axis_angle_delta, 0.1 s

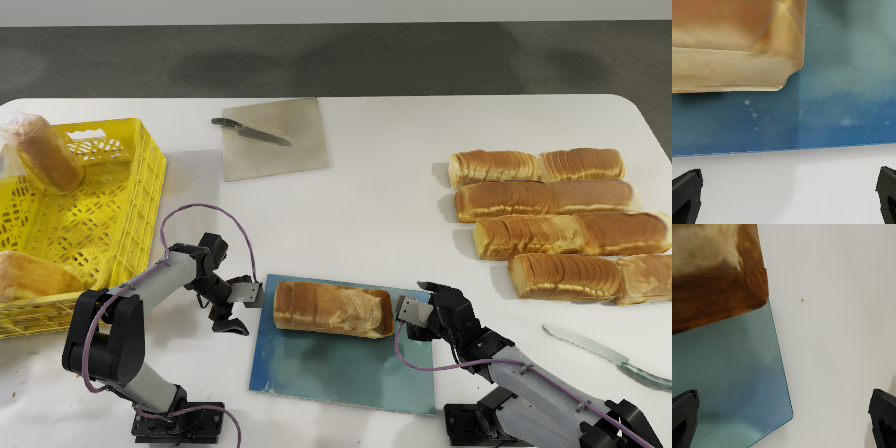R 254 -201 106, 67 37 -64, 74 -30 60, 88. L 226 212 86, -22 -51 -83, -97 7 21, 88. Camera -91 -23 1002, 54 2 -84, 1 -100 -2

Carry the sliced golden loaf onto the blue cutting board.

done
